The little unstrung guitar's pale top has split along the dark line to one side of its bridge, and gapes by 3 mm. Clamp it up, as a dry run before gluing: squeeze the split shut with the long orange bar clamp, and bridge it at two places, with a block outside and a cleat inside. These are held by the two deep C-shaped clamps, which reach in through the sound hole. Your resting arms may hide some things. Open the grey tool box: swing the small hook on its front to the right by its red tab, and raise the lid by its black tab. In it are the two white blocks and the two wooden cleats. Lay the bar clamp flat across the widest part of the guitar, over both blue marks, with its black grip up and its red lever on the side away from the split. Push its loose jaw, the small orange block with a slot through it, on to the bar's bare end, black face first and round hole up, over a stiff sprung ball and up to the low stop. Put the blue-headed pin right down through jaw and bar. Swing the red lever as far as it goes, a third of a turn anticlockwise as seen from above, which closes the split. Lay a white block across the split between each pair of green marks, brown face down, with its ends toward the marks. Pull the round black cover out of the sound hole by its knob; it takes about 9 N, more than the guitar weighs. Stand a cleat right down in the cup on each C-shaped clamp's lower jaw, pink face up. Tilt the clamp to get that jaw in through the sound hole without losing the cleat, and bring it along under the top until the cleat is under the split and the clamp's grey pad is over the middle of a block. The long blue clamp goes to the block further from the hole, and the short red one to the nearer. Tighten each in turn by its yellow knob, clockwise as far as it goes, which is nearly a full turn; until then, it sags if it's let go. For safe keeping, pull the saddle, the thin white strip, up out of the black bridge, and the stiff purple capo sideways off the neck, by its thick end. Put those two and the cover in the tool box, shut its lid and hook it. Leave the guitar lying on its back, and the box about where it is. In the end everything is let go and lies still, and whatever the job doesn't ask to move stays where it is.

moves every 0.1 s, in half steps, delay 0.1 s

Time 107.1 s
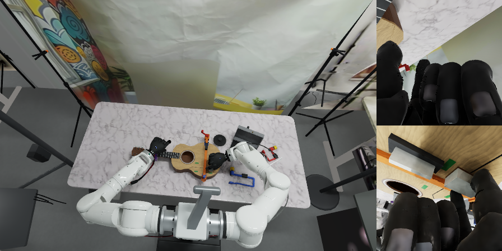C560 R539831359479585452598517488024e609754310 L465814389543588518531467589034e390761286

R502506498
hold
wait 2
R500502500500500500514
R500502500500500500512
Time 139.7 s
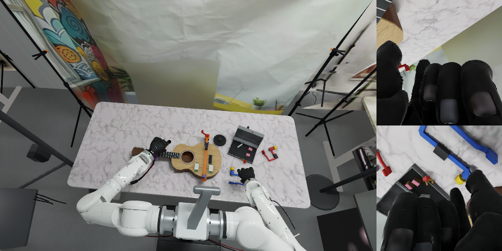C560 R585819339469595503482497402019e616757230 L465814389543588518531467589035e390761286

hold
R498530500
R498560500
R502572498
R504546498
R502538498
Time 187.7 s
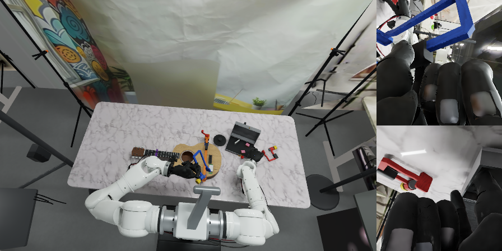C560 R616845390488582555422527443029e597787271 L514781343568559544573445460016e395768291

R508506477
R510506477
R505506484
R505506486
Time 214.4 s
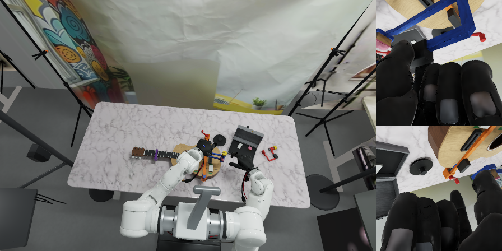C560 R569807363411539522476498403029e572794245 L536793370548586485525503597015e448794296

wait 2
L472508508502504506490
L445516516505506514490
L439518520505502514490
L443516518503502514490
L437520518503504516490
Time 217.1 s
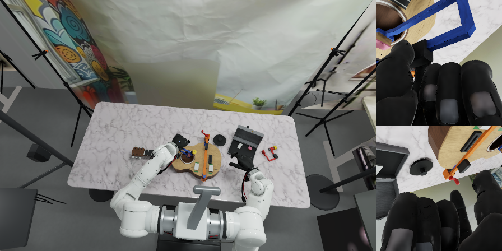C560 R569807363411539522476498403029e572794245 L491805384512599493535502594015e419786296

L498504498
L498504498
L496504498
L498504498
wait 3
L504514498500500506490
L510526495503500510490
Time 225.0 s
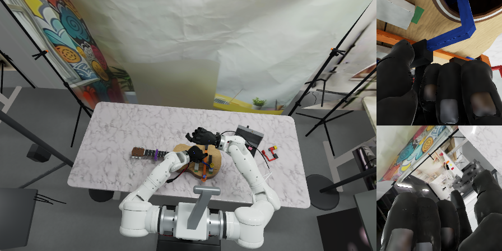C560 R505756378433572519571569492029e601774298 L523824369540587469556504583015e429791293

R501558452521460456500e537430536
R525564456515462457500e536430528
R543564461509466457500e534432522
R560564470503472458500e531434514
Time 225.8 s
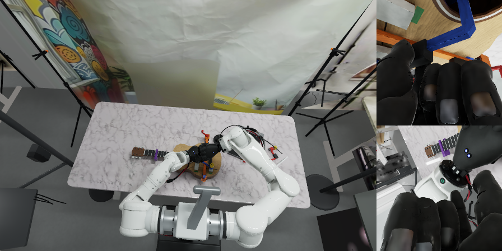C560 R521780362478597507590518539029e614748307 L523824369540587469556504583015e429791293

R573524487492492474500e518460495
R565518489493496478500e514468493
R551512490495498484500e512474493
R540508493495498488500e508482495
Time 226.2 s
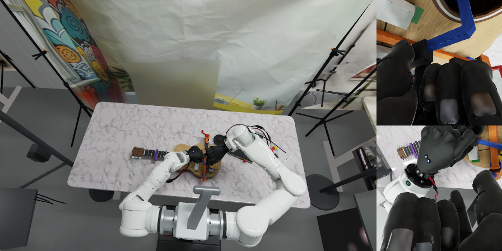C560 R535785359495600502590504544029e618741306 L523824369540587469556504583015e429791293

R524504496497498492500e504490498
R510502499e502496498
R504502500
hold
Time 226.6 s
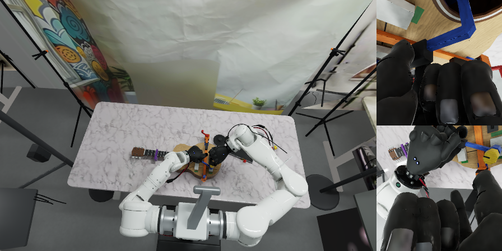C560 R539785358499600501590501545029e619739305 L523824369540587469556504583015e429791293

hold
hold
R502530500498502500514
R502558500498502500514
R502570498498500500506
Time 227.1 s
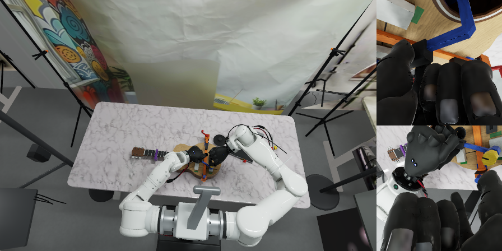C560 R539787358499600501590501544036e619739305 L523824369540587469556504583015e429791293

R500544498e500494504
R500536500e500486504
R504534502
R502536500
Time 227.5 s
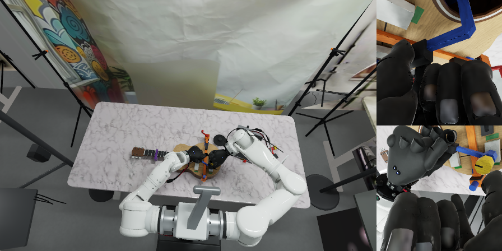C560 R539798358499600500590501544042e618740306 L523824369540587469556504583015e429791293

R500528500
R500524500
R500518500
R500516500e498490504
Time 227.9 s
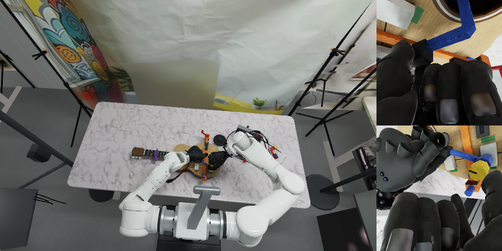C560 R540804358499600500590501544042e617742306 L523824369540587469556504583015e429791293

R500516500e498490506
R502516502
R500514502
R498510500
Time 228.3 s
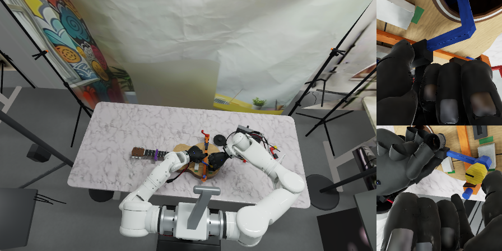C560 R540807358499600500590501544042e617741307 L523824369540587469556504583015e429791293

R500506500
hold
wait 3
R498512500
R498524500
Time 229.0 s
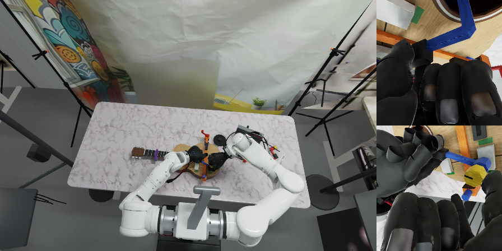C560 R540808358499600500590501544042e617742307 L523824369540587469556504583015e429791293

R500528500
R502524500
R502518500
R500510500
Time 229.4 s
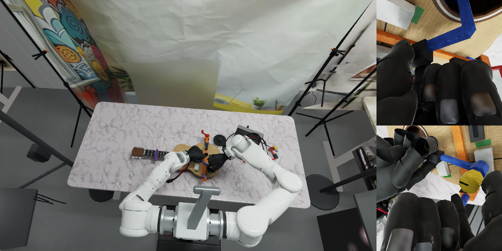C560 R539813358499600500590501544042e616743307 L523824369540587469556504583015e429791293

R500510502
R500512502
R502516500
R500516500
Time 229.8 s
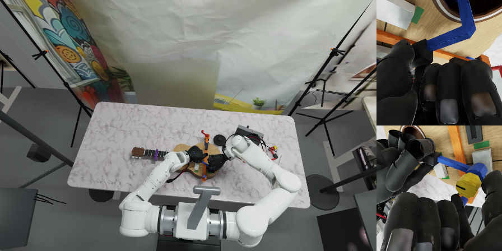C560 R540815358499600500590501544042e616744307 L523824369540587469556504583015e429791293

R500510500e498492504
Re500490504
R502498504
hold
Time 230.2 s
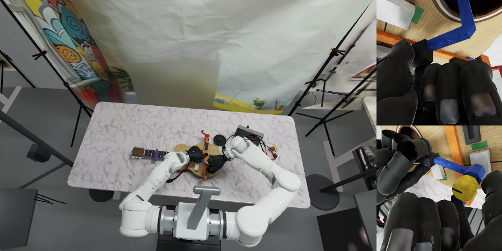C560 R540817358499600499590501544042e615743308 L523824369540587469556504583015e429791293

hold
R498498500500502500460
R498498500500502500460
R500498500500500500480
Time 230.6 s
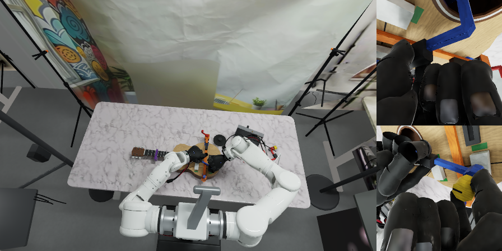C560 R540817358499600500590501544024e615743308 L523824370540587470556504583016e429791293

R500498500500500500480
R500500500500500500480
R500500500500524500490
R500500500500546500490
R500498496500552500490
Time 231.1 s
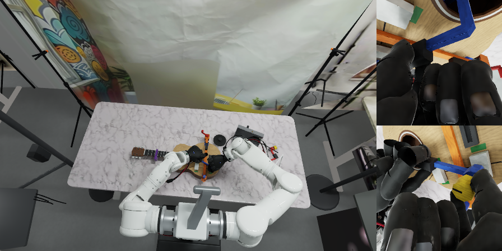C560 R540817359499600499593501537024e617744306 L523824370540587470556504583015e429791293

R500500496500554498490
R500500496500554498490
R500500496502552498490
R500500496502552500490
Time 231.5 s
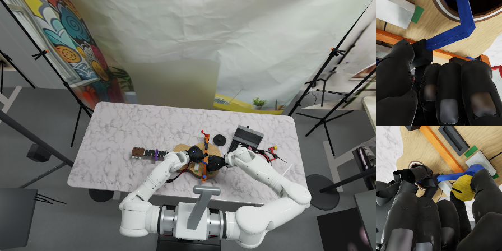C560 R540817359499600499600501491024e624746293 L523824370540587469556504583015e429791293

R500500496502552500490
R500500498500554498490
R500500496500554498490
R500500496500554498490
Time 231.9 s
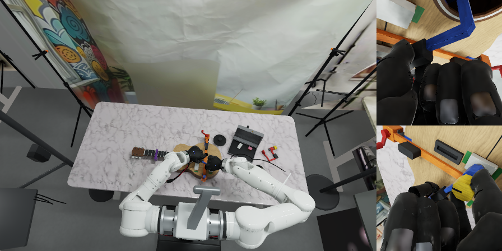C560 R539817359499600499590501457024e626747287 L523824369540587469556504583015e429791293

R500500496500554500490
R500500498500554500490
R500500496500552500490
R500500496500554500490
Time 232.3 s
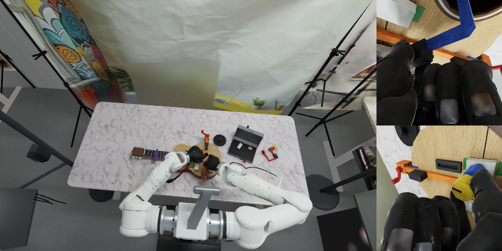C560 R540817359499600500562500421024e624752286 L523824369540586469556503583015e429791293

R500500496498554498490
R500500498498554498490
R500500498500554500490
R500502496500530500490
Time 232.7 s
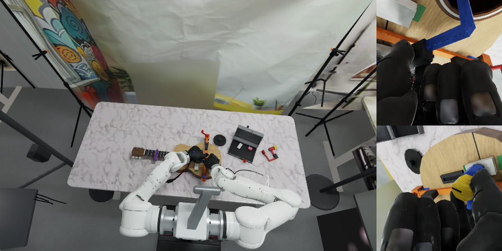C560 R540817359500600500526500403024e618760291 L523824369540586469556503582015e430791293

R500502498498508500490
hold
hold
R502500500500500500530
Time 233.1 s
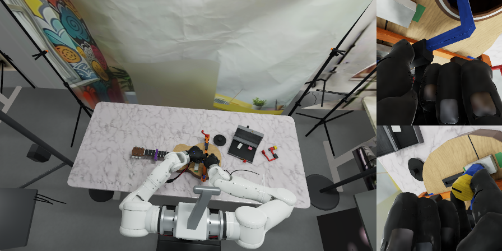C560 R539817358499600500518500402024e615763293 L523824369540586469556504582015e429791293

R502500500500500500530
R502500500500502500521
L508496493
L508496493
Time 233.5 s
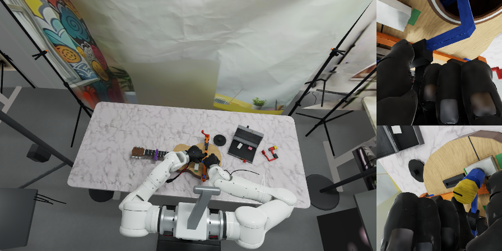C560 R540817358500600499517499401047e615763293 L522824370539587470555504583015e429791293

L506496496
L504498498
R500500500500472500500
R500500500500446500500
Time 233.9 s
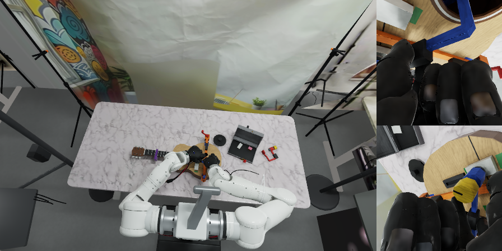C560 R539817358499600499521500402047e616762292 L522824370539587470556504583015e429791293

R506500502502440498500
R502498502502440500500
R506502502500440500500
R510504503500442498500
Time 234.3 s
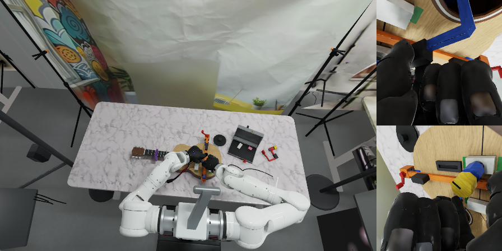C560 R538816358499600500562501422047e624752287 L523824369539587469556504583015e429791293

R510504503500442498500
R510504503500442498500
R510504505500442498500
R510504505498442498500
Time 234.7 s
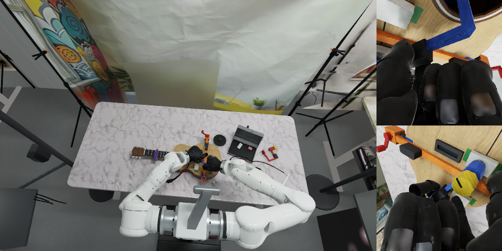C560 R538816358499600500590501457047e626747287 L523824369539587469556504583015e429791293

R508502505498440500500
R509502507500442500500
R509504507500442498500
R506504506498442498500
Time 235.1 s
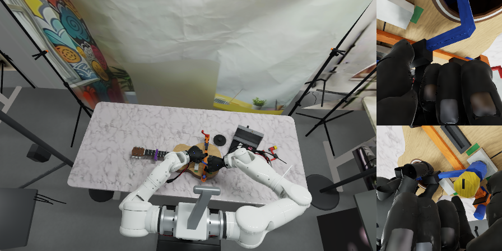C560 R539816358499600501600501503047e623746295 L523824369540587469556504583015e429791293

R508504505498442498500
R509504507500442500500
R507502508500468500500
R509502507
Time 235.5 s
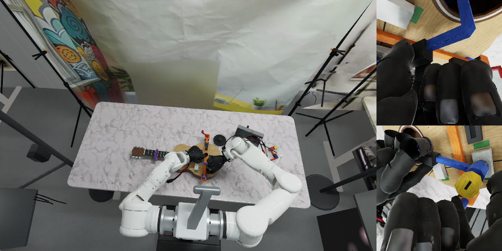C560 R539816358499600500590501543047e616744307 L523824369539587469556504583015e429791293

R506504502
hold
hold
R502502500500502498460
